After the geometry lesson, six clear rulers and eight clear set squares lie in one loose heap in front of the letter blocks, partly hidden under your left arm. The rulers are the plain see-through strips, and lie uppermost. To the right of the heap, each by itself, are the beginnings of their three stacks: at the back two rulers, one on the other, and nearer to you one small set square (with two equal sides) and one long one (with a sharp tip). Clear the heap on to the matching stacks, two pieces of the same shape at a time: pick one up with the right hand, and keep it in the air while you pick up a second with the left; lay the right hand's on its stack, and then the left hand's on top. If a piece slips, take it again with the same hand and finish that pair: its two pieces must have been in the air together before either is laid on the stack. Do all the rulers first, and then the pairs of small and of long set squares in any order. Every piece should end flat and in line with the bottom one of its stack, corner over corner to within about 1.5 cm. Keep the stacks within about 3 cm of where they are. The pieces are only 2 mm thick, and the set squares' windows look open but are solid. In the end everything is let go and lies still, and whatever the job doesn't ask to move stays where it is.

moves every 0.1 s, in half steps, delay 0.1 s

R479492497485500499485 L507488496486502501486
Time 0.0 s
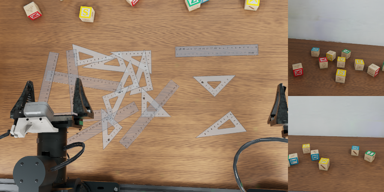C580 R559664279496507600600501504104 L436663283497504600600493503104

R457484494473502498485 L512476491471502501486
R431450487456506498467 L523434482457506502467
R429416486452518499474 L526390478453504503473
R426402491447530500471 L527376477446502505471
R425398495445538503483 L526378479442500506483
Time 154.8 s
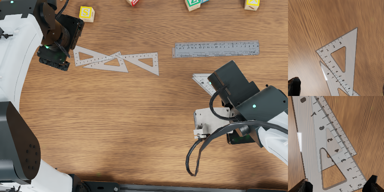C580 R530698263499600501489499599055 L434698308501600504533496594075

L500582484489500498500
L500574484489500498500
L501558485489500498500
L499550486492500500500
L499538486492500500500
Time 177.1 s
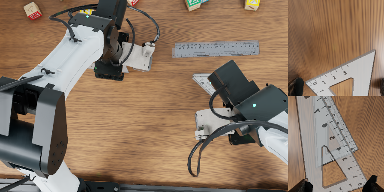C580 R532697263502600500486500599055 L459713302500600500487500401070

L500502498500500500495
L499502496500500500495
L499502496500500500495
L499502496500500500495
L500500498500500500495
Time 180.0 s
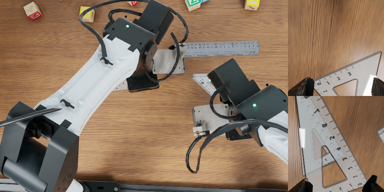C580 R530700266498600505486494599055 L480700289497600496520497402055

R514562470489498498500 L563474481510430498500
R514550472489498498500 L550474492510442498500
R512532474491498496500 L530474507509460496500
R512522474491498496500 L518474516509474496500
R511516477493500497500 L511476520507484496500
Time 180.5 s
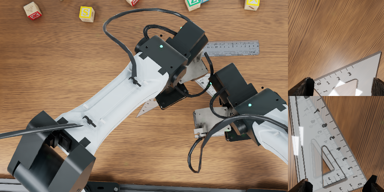C580 R530708265497600503486496599055 L490700282497600497551499414055

R511516477493500497500 L509476520507490496500
R511516477493500497500 L511476520507494496500
R511514477493498497500 L511476520507496496500
R508510482493500497514 L506482517506496499500
R504504491496500499513 L502488508
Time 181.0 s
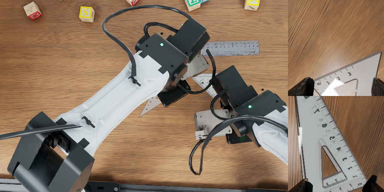C580 R531709263498600501486498599058 L492698284498600499555500416055

R501494496498500499507 L499494504
R500488498 L499496502
R498468500
R496448507
R499424531507504504500
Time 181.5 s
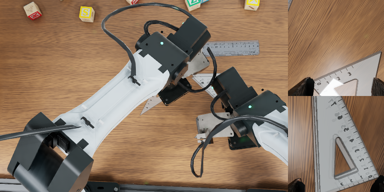C580 R533709260500600496485504599067 L492697285498600500556501417055

R502408553512510507500
R528418584514526507500
R550432607512538505500
R569452619509542502500
R575470620506540501500
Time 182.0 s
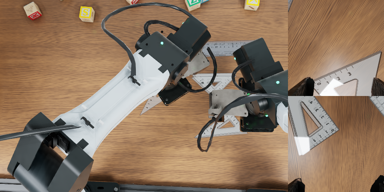C580 R540696273498600499503501600067 L492697285498600500556501417055

R577484616504538499500
R578486615504536499500
R570488605504532499500 L524500488501508498500
R561488593504530499500 L547500474501516498500
R543488570504524499500 L586500453500528498500
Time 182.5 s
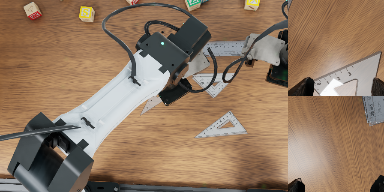C580 R556695295498600500531500595067 L493697284498600500554501416055

R534488556504520499500 L613504438500536498500
R518488535502514500500 L629512427498540500500
R509488522502510500500 L629520418497542503500
R503488514502506500500 L615520428497536505500
R501488512504506499500 L599518440497532503500
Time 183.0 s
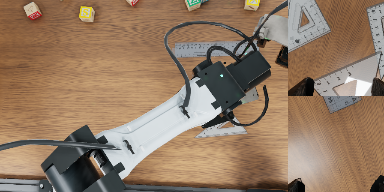C580 R561695302498600500539500592067 L518695271501600502529502404055

R501488514 L572518456497524503500
R501488512 L554518467497518503500
R501490512 L528518479497512505500
R501494506 L513518487497508505500
R501496504 L502518489497506505500
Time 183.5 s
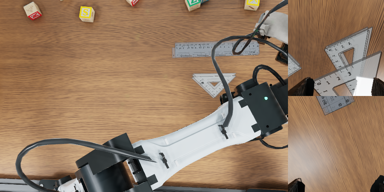C580 R561694303498600502541499591067 L531695265501600502517502402055

L502520491497504505500
L500520492497504505500
L500520492497504505500
L500516492497504503500
L501510494
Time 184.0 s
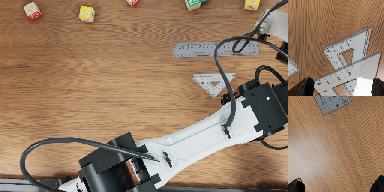C580 R561694303498600502541499591067 L531697264500600501516501401055

L501504496
L500504498
L500504498
hold
hold
L498504499
L498504499
L498504499
L497502497
L497502497
hold
hold
hold
L498502499
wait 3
L500522498
L501542498
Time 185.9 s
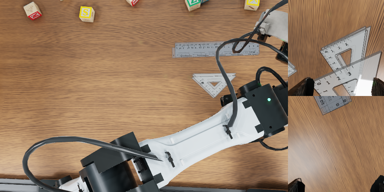C580 R561694303499600502541499591067 L530698264499600501515501401055

L501554498
L501556498
L500546498
L500534500
L502518500
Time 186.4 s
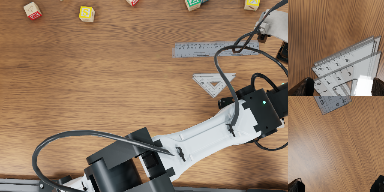C580 R561694303499600502541499591067 L530708263498600501515501401055

L504508501
L504504501
L504502501
L504502501
L504502501
L502502501500500500514
L502502501500500500513
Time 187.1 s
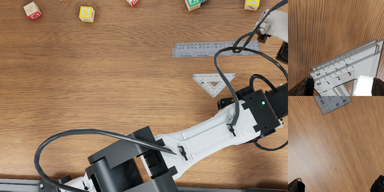C580 R561694303499600502541499591067 L530709263498600501515501401058

L502492501500500500507
L502482501
L504462501
L507442503
L509410510504500493500
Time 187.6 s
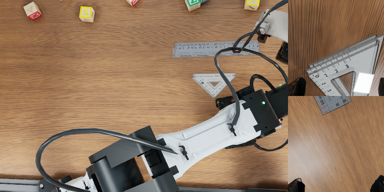C580 R561694303499600502541499591067 L528709262494600499515500401067

L508386517505500486500
L494352526508500471500
L482322535512500456500
L465304541513500450500
L440314543510498455500
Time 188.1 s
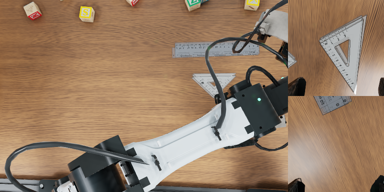C580 R561694303499600502541499591067 L527690264505600501515500401067

L429338537505500462500
L423354532504502464500
L419358533505504462500
L418350536508506457500
L424362534510506455500
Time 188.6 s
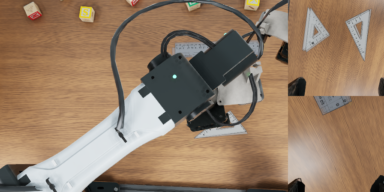C580 R561694303499600502541499591067 L513663273528596503519498402067

L433374530514508454500
L447404519513508458500
L455428511512510462500
L473450498508510473500
L486466493507508484500
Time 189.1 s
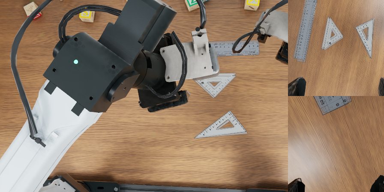C580 R561694303499600502541499591067 L500647280548587507519497402067

L496474491506506490500
L492478494504502493500
L490478494504502493500
L491478496504500493500
L491480496505500495500
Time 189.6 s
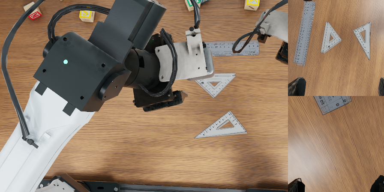C580 R561694303499600502541499591067 L500646280552585505516497401067

L493486496
L495494497
hold
hold
hold
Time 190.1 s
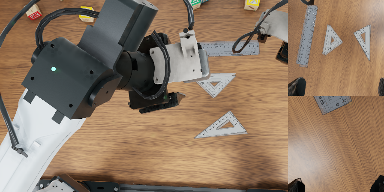C580 R561694303499600502541499591067 L499643279554584507515499401067

hold
hold
hold
hold
hold
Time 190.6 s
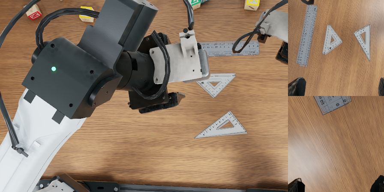C580 R561694303499600502541499591067 L499643279554584507515499401067

hold
hold
hold
hold
hold
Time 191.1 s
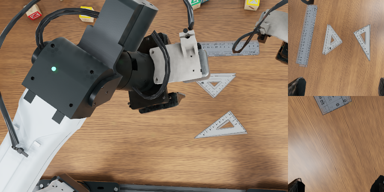C580 R561694303499600502541499591067 L499643279554584507515499401067

done
